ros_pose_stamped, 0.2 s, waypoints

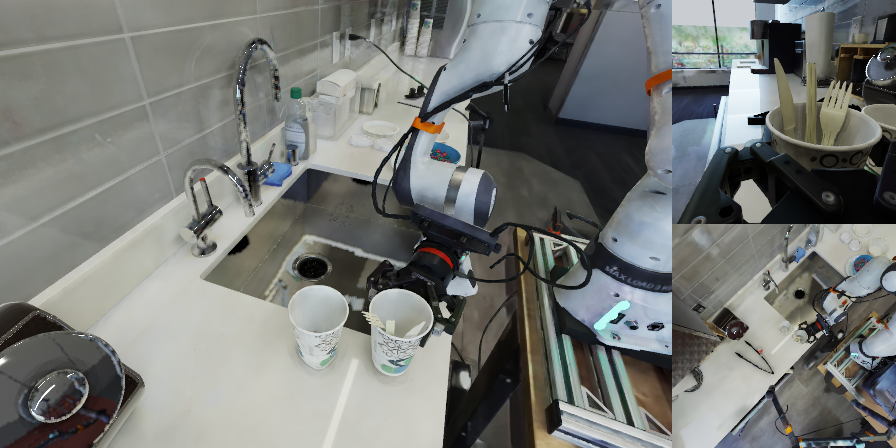R 335 274 112, 20 98 1, 98 -20 1, 81. Camera 326 568 500, 27 -75 -61, -93 -38 5
pose: {position: {x: 0.3348, y: 0.2737, z: 0.1119}, orientation: {x: -0.542, y: -0.447, z: -0.553, w: 0.448}}
gripper: {position: 0.0815}

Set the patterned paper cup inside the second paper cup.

pose: {position: {x: 0.3394, y: 0.2741, z: 0.1763}, orientation: {x: -0.501, y: -0.497, z: -0.501, w: 0.501}}
gripper: {position: 0.0811}
